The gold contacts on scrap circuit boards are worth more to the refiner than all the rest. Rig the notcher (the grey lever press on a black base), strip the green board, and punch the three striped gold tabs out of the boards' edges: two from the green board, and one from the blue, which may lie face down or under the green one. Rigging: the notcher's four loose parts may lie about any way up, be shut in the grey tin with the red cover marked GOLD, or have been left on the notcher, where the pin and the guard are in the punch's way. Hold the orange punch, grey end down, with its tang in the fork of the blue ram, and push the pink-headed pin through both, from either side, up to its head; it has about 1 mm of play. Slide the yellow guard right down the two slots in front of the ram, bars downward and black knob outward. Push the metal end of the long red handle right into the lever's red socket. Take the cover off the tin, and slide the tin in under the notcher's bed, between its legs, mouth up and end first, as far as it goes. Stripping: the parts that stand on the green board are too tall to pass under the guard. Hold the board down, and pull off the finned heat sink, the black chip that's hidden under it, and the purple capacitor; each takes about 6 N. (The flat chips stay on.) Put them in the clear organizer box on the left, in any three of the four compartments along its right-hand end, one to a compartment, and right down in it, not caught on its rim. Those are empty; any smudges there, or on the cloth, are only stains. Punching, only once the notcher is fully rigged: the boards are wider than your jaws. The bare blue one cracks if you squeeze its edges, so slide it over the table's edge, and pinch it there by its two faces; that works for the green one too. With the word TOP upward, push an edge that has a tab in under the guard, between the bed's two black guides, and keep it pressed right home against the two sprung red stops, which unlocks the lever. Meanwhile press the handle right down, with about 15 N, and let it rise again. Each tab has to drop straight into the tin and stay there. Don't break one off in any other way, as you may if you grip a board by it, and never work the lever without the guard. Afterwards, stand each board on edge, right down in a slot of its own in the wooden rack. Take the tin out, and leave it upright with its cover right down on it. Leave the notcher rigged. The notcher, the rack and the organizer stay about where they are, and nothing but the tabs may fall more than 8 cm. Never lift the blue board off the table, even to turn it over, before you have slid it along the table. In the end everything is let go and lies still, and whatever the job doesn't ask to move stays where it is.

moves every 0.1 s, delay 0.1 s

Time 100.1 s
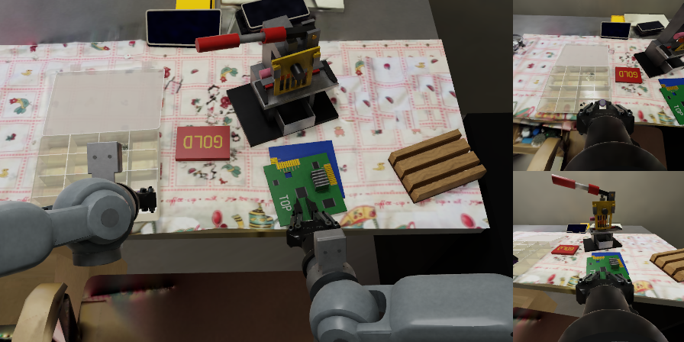C562 R526717352489553584599502511016e618645282 L451711350497586550600499508019e389598271

R505511494 L501509498
R505511494 L500511498
R505511494 L500509498
R505511494 L500506498500500500514
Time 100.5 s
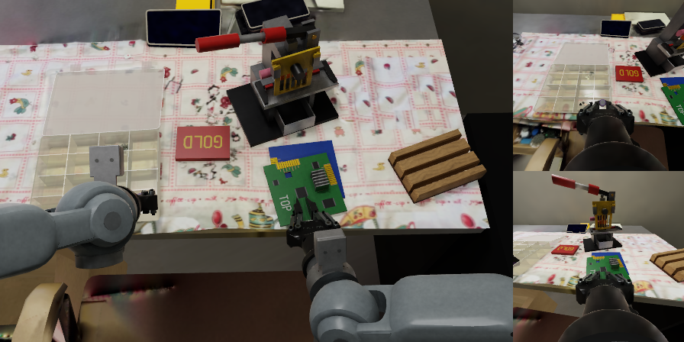C562 R526717352489553584599502511016e618645282 L451713350497586550600499508019e389599272

R505511494 L501504498500500500508
R505511495 L500503498499500500505
R505511494 L500503498
R505511494 L501502498
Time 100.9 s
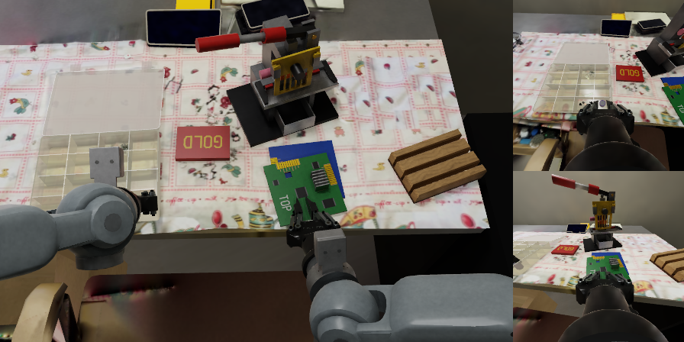C562 R526717352489553584599502511016e618645282 L451714350497586550600499508027e389600272

R505511495 L501502498
R505511494 L501502498
R505511494 L501502498
R505511494 L501502498
R505511494 L501502498
R505511494 L501502498
R505511495 L500502498
R505511495
R505511494
R505511494
R505511495 L500492499
R505511494 L500484499
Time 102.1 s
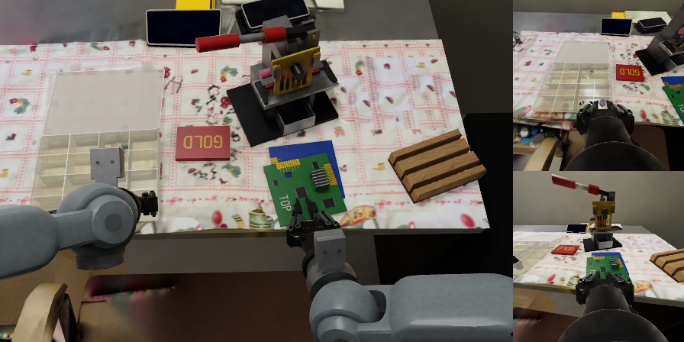C562 R526717352489553584599502511016e618645282 L451714349497587549600499508026e389599272

R505511494 L500475501
R505511494 L501471502
R505511494 L513476504501506500523
R505511494 L524483505501512500523
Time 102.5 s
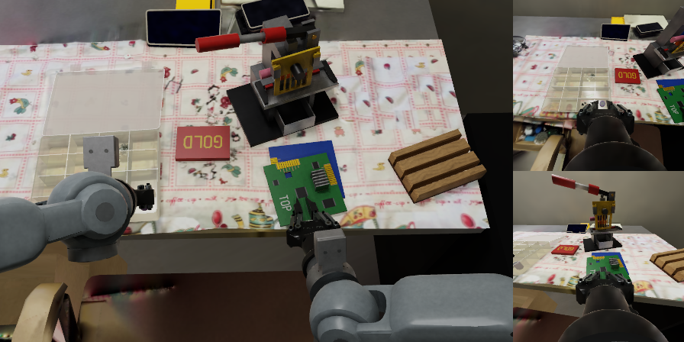C562 R526717352489553584599502511016e618645282 L452706349497587549600499507029e388596270

R505511494 L533492506501516500516
R505511494 L536497508501517500500
R505511495 L520499506501510500500
R505511495 L520499506501510500500
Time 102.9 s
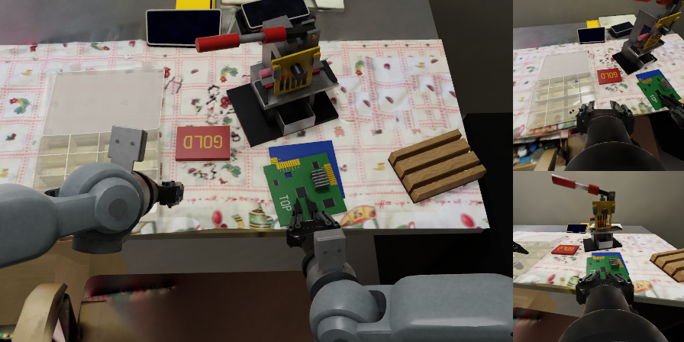C562 R526717352489553584599502511016e618645282 L464703351508587549599499486048e391594273

R505511494 L530501506500515500500
R505511494 L521500505500510500500
R505511494 L519499507500510500500
R505511494 L529500507500515500500
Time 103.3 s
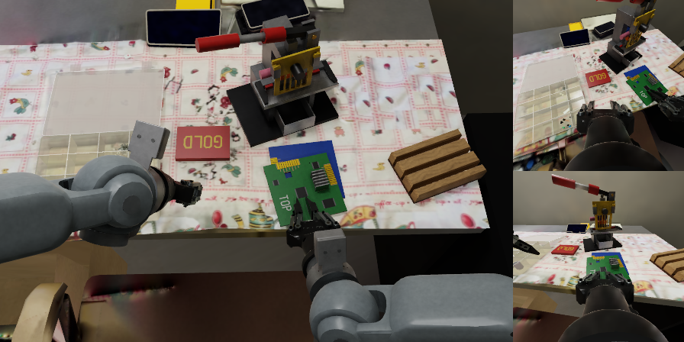C562 R526717352489553584599502511016e618645282 L473703352516587547595499469048e394593277

R505511495 L520500506501510500500
R505511494 L520500506501510500500
R505511494 L530501507500515500500
R505511494 L520500506500509500500
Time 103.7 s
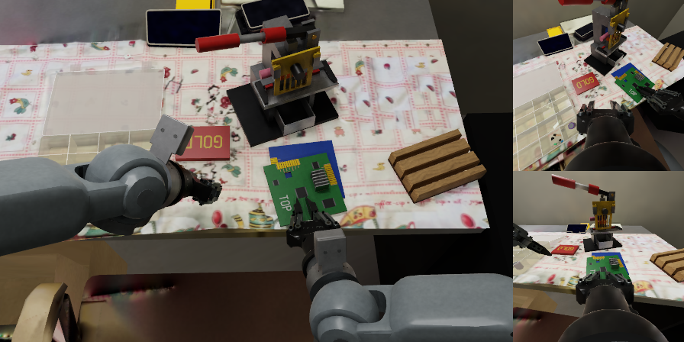C562 R526717352489553584599502511016e618645282 L484704353525587543588499452048e399593281

R505511494 L519499507501509500500e516491512
R505511495 L529500506501515500500e522488516
R505511494 L519499507501510501500
R505511494 L517500508501509501500
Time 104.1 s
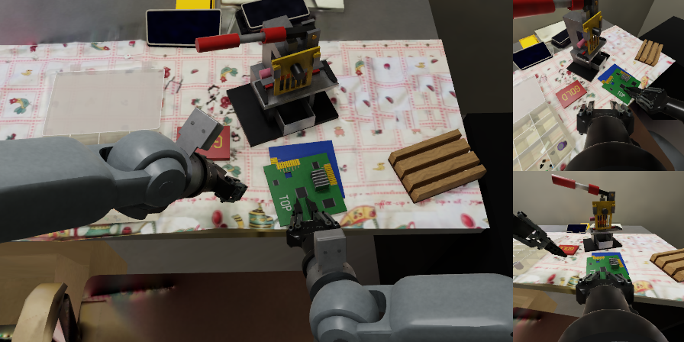C562 R526717352489553584599502511016e618645282 L495704355532586538578499437048e406590287

R505511494 L528501507501515500500
R505511494 L520500506500510500500e520491512
R505511495 L519500507500509501500e523489512
R505511495 L527499508501515501500
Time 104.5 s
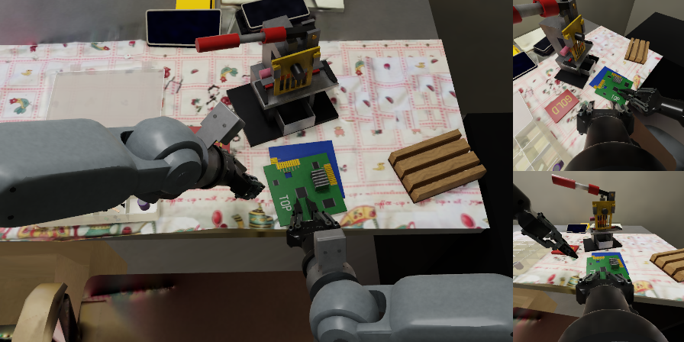C562 R526717352489553584599502511016e618645282 L504705356538587532567499425048e413589292

R505511494 L519499507501510500500
R505511494 L517501509501509500500
R505511494 L529502507500515500500e530496514
R505511494 L520500507501510500500e525494510
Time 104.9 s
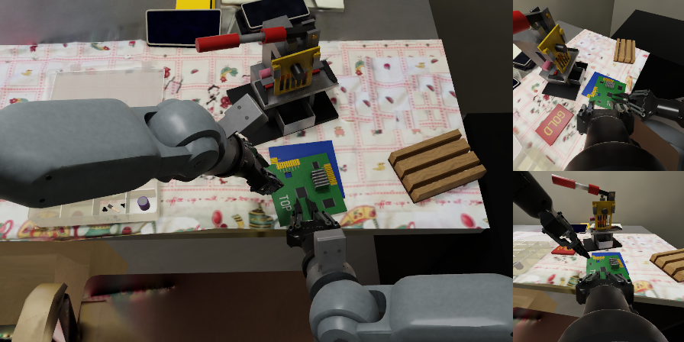C562 R526717352489553584599502511016e618645282 L514706357544586525551498414048e421588296

R505511494 L514498510502508501500
R505511495 L518500507501510501500
R505511494 L523499507501510500500
R505511494 L512500505500505500500
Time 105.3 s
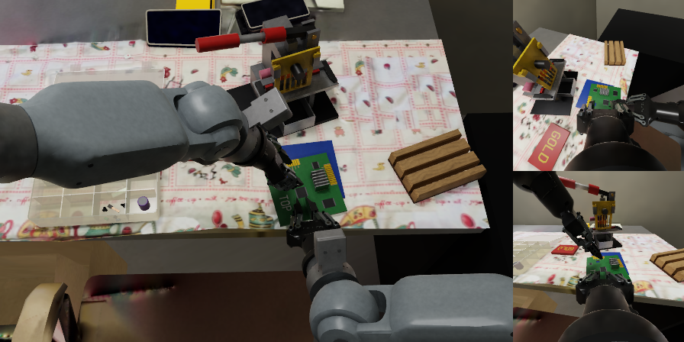C562 R526717352489553584599502511016e618645282 L523706359547587518538499407048e431587300

R505511494 L509499506500504500500
R505511494 L511499504500506500500
R505511494 L511499504501506500500e505509504
R505511494 L508499504501504500500e501510503
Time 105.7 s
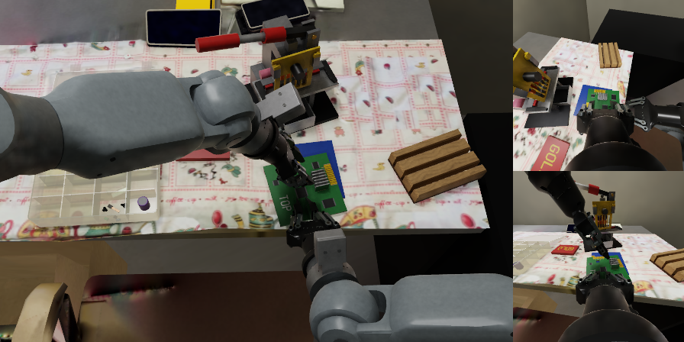C562 R526717352489553584599502511016e618645282 L528706360548587514530499404048e436588302

R505511494 L508499503500503500500
R505511494 L507498504501503500500
R505511494 L509499503501503500500
R505511494 L508500503500504500500
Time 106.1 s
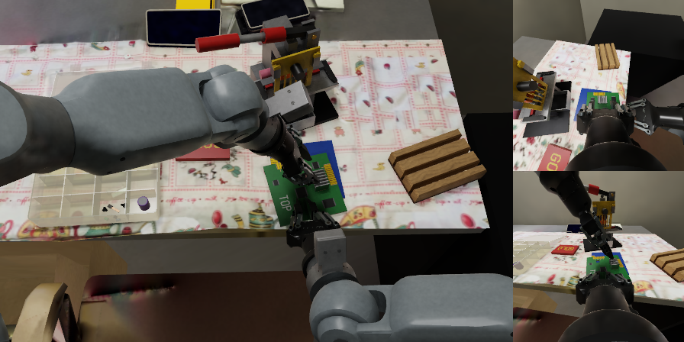C562 R526717352489553584599502511016e618645282 L530706361548587512525500403048e437590303

R505511494 L506499502e499509502
R505511494 L501499503e495508500
R505511494 L500498502
R505511494 L500497502
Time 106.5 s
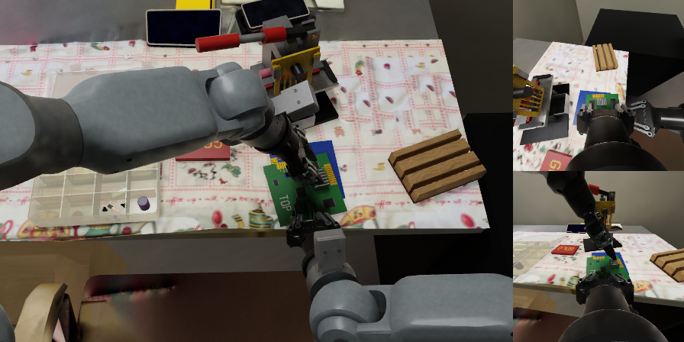C562 R526717352489553584599502511016e618645282 L532707361548587510522500402048e438593303

R505511494 L500498502
R505511494 L500498502
R505511495 L499498502
R505511494 L499498502
R505511494 L500498502
R505511494 L500498502
R505511494 L500498502
R505511494 L500498502
R505511495 L500498502
R505511494
R505511494
R505511494
R505511494 L500507501500499500500
R505511495 L500514501500498499500
R505511494 L501513499
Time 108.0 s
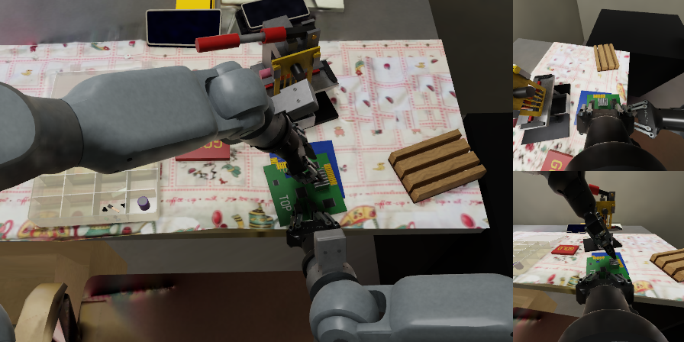C562 R526717352489553584599502511016e618645282 L532707362548587511522500403048e438593303

R505511494 L501511499499498500500
R505511495 L501510502
R505511494 L502509500e498512501
R505511494 L503508500e497512501
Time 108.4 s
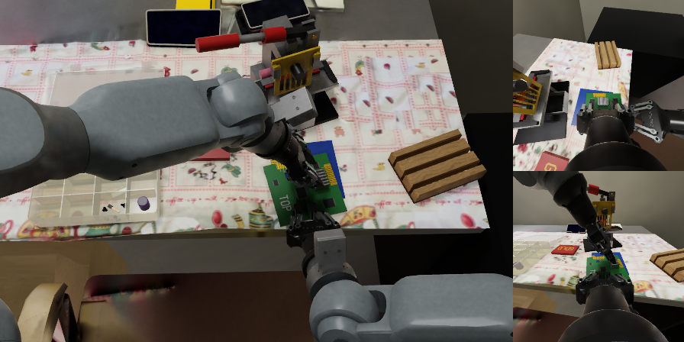C562 R526717352489553584599502511016e618645282 L533712361549587511524499403048e438597304

R505511494 L503506501
R505511494 L502506501
R505511494 L503506501
R505511495 L504507500
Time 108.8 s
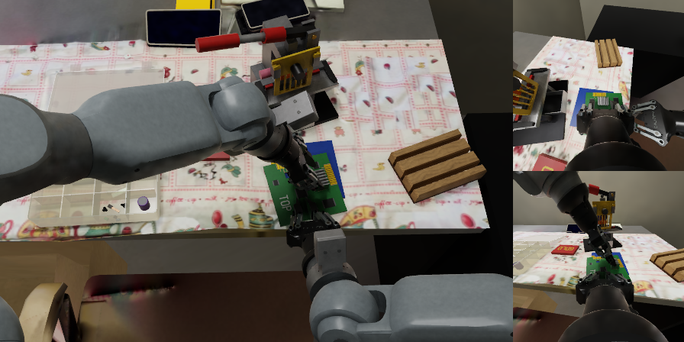C562 R526717352489553584599502511016e618645282 L533714362549587512525499403048e438601305

R505511495 L504506500
R505511494 L502504500
R505511494 L501502500e498505500
R505511494 L501501500501500500460e498505500
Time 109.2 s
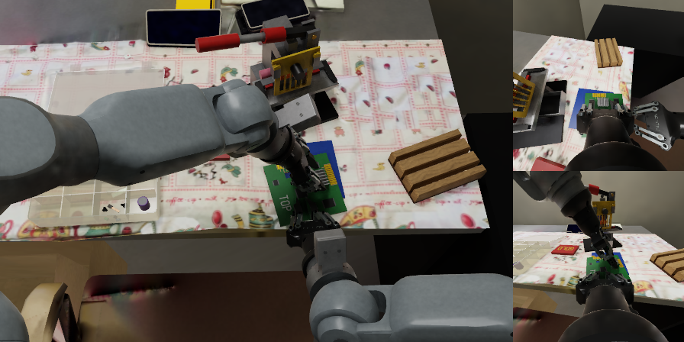C562 R526717352489553584599502511016e618645282 L534716362549587512525499403048e439602305

R505511494 L501501500500499500460
R505511494 L500501499500500500463
R505511494 L500501500500500500467
R505511494 L500501500500500500467
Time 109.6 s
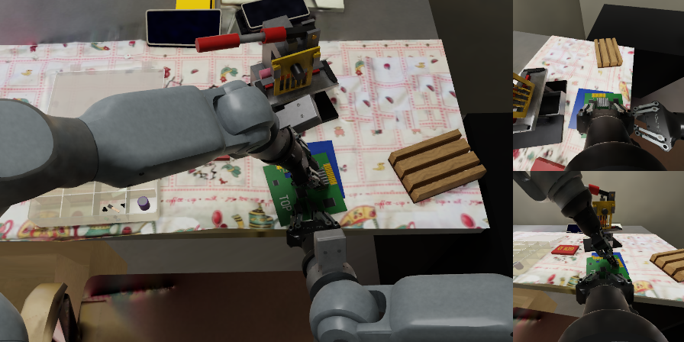C562 R526717352489553584599502511016e618645282 L534716362549587512525499403034e438603305

R505511494 L500501500500500500467
R505511494
R505511494
R505511494
R505511494
R505511494
R505511494
R505511494
R505511494
R505511494 L500497500
R505511494 L500493500
R505511494 L500490500
R505511494 L500488500
R505511495 L500484500
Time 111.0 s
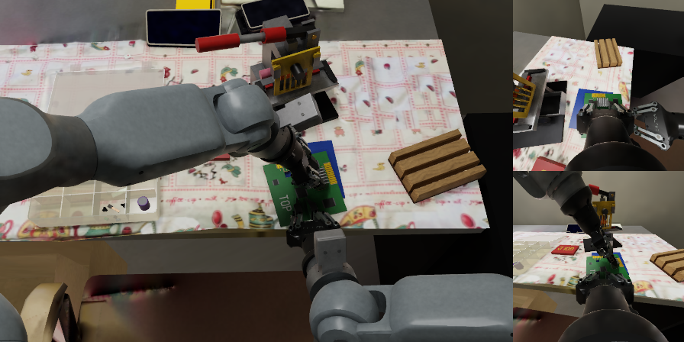C562 R526717352489553584599502511016e618645282 L534715362548587512525499403034e438602305

R505511495 L501481500
R505511494 L494475498500496499490
R505511495 L485471498500493499490
R505511495 L474481497500489500490
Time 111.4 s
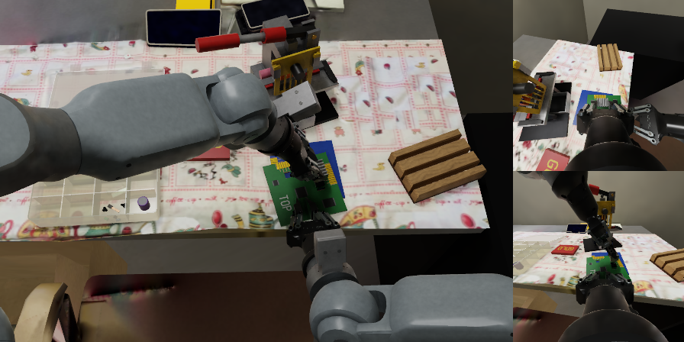C562 R526717352489553584599502511016e618645282 L532707362548587514529500404034e434598303

R505511495 L470492495499485500490
R505511495 L480499492499490500490e486488492
R505511495 L481498493500491499490e489484492
R505511495 L471498495500487500490
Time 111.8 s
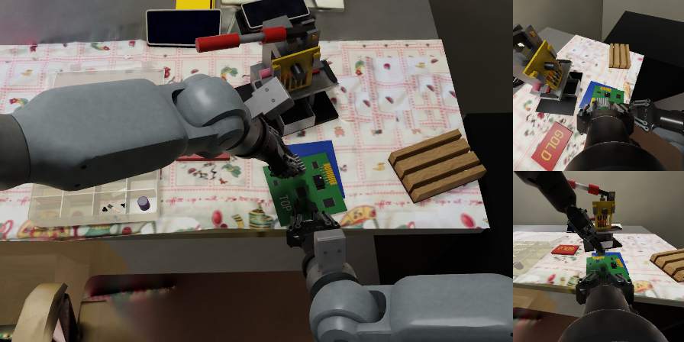C562 R526717352489553584599502511016e618645282 L521703362545586523546499411034e425593299

R505511494 L476501495499490500490
R505511494 L479499494499491500490
R505511495 L471498496500486500490e488485489
R505511495 L478497497500490500490e495482492
